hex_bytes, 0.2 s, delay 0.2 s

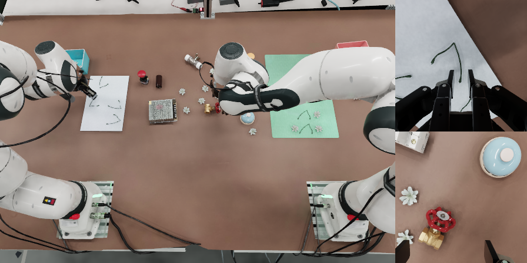R 67 931 444, -4 100 -2, 43 0 -90, 88. L -535 996 529, 0 100 0, -82 0 58, 23. Camera 1032, -3 94 33, 100 3 0

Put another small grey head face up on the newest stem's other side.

60871E9258037FB852005800800800800800800C06
